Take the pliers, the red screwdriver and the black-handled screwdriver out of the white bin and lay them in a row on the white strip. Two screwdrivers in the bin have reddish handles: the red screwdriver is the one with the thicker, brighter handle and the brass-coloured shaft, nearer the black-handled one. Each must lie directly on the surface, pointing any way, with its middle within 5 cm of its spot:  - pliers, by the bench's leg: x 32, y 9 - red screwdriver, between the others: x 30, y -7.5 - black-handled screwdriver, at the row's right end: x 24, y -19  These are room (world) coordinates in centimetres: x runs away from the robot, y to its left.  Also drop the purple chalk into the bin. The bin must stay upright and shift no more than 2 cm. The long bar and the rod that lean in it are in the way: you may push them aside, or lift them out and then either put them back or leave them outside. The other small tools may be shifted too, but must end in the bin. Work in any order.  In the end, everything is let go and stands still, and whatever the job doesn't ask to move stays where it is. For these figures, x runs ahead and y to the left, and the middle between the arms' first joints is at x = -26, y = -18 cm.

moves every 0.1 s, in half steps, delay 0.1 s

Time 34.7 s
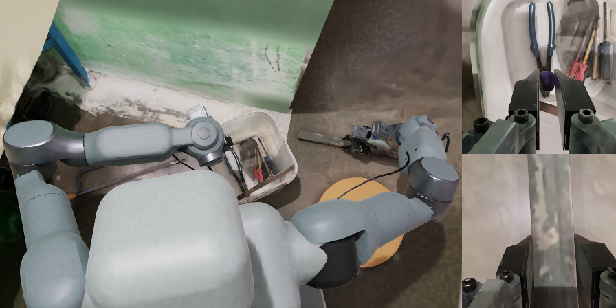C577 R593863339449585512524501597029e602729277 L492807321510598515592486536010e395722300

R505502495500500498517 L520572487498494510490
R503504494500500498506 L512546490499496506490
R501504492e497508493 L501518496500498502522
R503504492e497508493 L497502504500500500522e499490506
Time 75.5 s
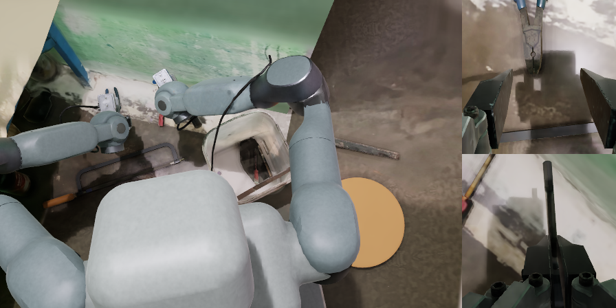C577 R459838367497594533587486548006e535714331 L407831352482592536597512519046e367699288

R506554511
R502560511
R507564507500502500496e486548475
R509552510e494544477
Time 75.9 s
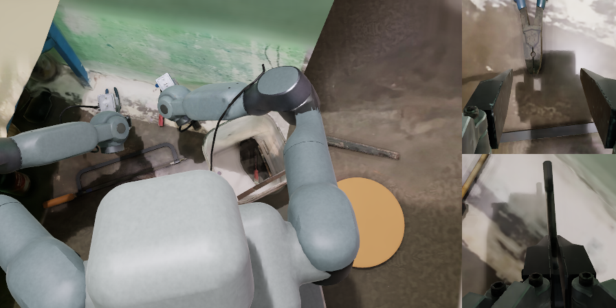C577 R459849369497594533587486548006e531721328 L407831352482592536597512519046e367699288

R505530505
R502522502
R502524502
R504528499
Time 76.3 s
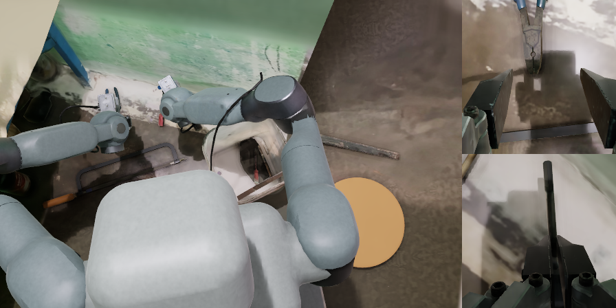C577 R459854370496594533587487547006e529726325 L407831352482592536597512519046e367699288

R506524501
R506518501
R506516501e502516490
R504518501e502518488
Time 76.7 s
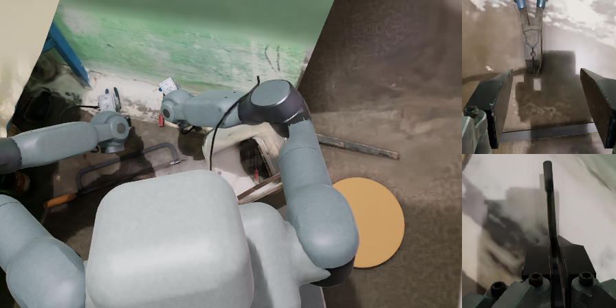C577 R459857370497594533587486547006e528728324 L407831352482592536597512519046e367699288

R502520498
R502514500
R504508501500500502521
R504504499500500502521
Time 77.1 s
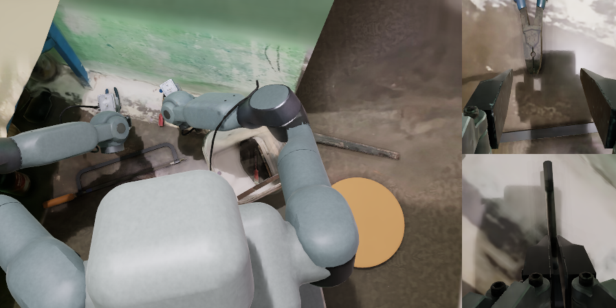C577 R459859370496594533587487547007e527730322 L407831352482592536597512519046e367699288

R506504499498500500517
R504502499498500498505
hold
hold
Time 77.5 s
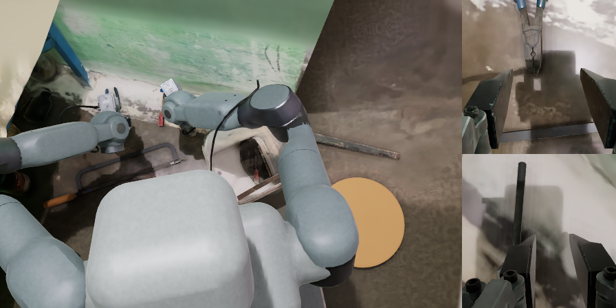C577 R460860370496595532587487547025e527730322 L407831352482592536597512519046e367699288

hold
hold
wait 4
R499460496
R499418492
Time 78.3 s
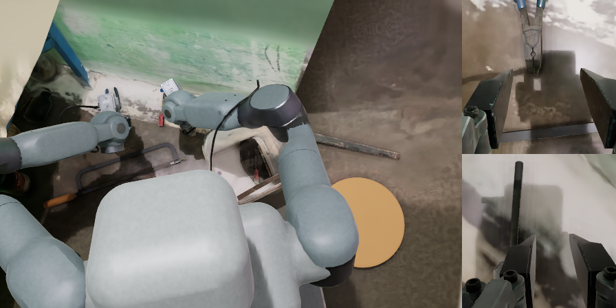C577 R461858369498595532588486546025e530728324 L407831352482592536597512519046e367699288

R493392493
R488390488e557462522
R489392484e552466517
R488392486
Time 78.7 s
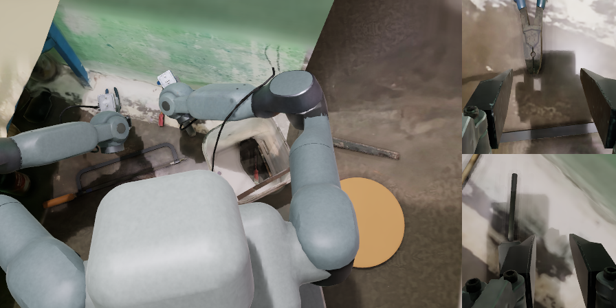C577 R461840368498595532588486546025e538722328 L407831352482592536597512519046e367699288

R489434492
R492474497
R501500496
hold
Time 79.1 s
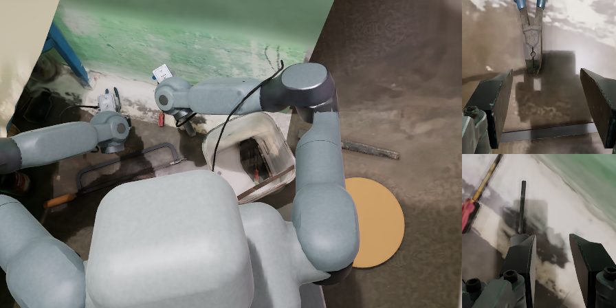C577 R460829367497595532587487547025e542718329 L407831352482592536597512519046e367699288

hold
hold
hold
hold
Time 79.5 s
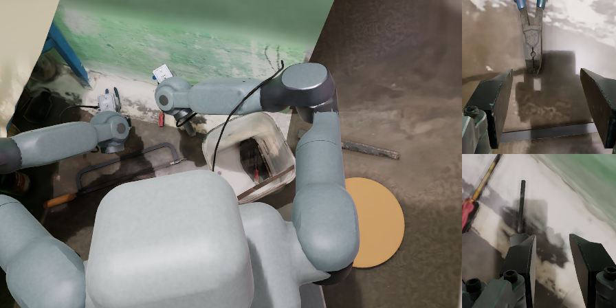C577 R460829367497595532587487547025e542718329 L407831352482592536597512519046e367699288

hold
hold
hold
hold
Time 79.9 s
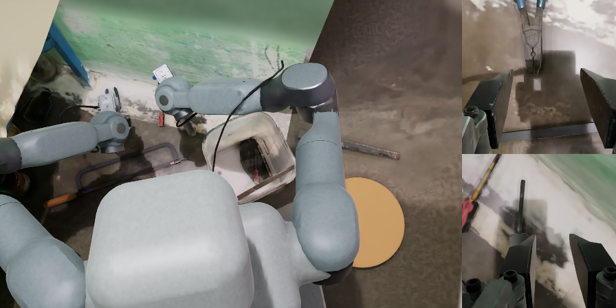C577 R460829367497595532587487547025e542718329 L407831352482592536597512519046e367699288

hold
hold
hold
hold
